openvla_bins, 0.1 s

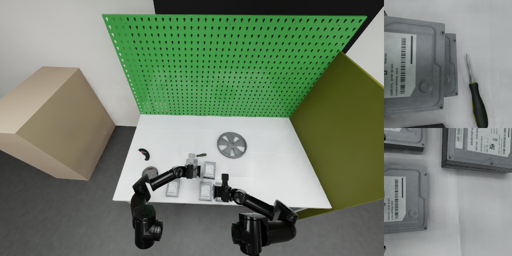R 232 475 1199, 4 23 97, 100 7 -6, 108. L -6 348 1285, 4 23 97, 100 7 -6, 99. Camera 1299, 0 -62 -79

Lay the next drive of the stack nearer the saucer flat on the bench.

123 121 132 128 128 128 255 127 136 122 128 128 128 165
